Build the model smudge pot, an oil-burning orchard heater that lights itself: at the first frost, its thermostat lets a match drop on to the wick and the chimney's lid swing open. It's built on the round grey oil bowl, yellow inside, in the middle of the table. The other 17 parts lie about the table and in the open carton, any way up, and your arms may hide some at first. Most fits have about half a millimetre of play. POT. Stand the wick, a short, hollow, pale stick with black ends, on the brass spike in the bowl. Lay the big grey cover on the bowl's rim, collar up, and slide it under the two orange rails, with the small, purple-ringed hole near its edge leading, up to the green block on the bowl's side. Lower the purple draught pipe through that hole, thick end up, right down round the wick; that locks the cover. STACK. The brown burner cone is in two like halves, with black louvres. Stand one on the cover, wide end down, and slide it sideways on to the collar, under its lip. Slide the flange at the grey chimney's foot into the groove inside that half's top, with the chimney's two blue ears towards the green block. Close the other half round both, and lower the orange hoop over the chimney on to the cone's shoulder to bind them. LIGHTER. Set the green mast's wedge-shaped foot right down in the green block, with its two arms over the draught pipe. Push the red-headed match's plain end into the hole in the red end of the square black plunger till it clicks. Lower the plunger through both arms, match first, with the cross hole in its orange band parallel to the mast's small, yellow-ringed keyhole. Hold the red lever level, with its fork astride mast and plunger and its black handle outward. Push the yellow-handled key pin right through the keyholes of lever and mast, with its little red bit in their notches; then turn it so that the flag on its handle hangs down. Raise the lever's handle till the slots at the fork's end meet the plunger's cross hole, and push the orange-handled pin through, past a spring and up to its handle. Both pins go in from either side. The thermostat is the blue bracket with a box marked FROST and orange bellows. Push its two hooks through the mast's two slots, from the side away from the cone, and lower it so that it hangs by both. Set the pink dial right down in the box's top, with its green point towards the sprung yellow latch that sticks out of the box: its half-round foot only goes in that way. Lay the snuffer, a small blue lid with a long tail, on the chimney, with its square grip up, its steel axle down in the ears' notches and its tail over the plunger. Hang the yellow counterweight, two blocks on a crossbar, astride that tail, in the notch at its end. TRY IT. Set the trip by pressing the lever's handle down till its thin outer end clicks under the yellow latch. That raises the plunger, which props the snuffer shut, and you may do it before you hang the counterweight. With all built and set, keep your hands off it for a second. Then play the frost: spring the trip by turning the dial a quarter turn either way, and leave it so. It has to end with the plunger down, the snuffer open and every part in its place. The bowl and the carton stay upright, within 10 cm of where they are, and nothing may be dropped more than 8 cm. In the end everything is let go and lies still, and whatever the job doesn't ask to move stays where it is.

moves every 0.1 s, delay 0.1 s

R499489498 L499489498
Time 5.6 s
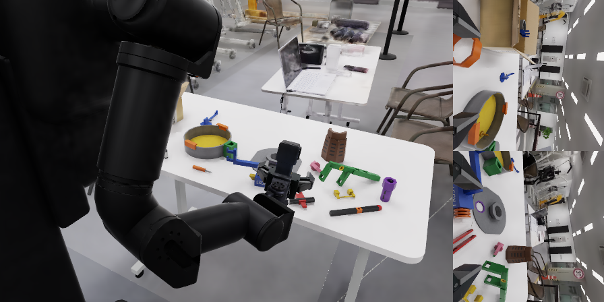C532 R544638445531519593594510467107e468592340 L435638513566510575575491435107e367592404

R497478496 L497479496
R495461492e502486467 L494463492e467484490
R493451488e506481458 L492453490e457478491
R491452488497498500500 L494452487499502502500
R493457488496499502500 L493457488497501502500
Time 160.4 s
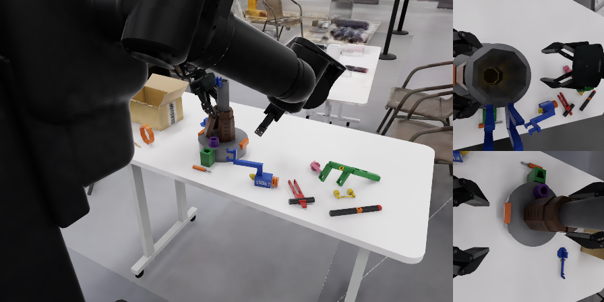C532 R529638501460586530545490589068e533561405 L494628512544587477452500412060e408524503

L496500502
L497499502
L496499502
L494500503
L492500503
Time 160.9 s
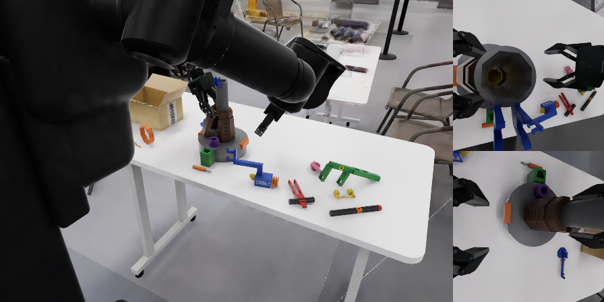C532 R529638501460586530545490589068e533561405 L492628513544587477452501412060e407524503

L492500504
L493499504
L494499503
L494498502
L495496502
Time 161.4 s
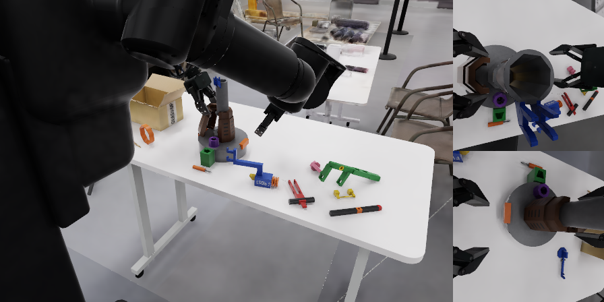C532 R529638501460586530545490589068e533561405 L489628515544587477452501412060e404523504

L497496502
L498497501
hold
hold
hold
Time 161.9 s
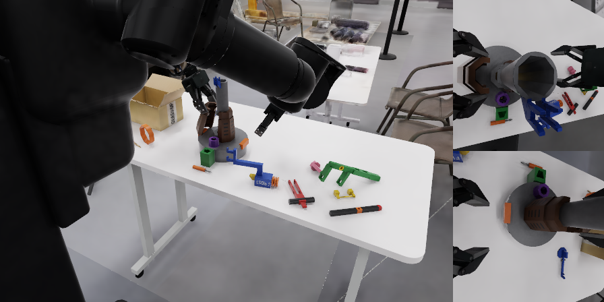C532 R529638501460586530545490589068e533561405 L487627515544587477452501412060e403522504

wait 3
L499500500501500501490
hold
L501501500
L503503499
L503504499
L503504497
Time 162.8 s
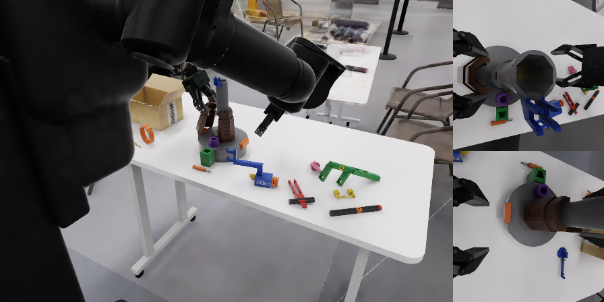C532 R529638501460586530545490589068e533561405 L488627515543587477452501412060e404522504

L505502497
L505501497
L505501498
L505501498
L506500497
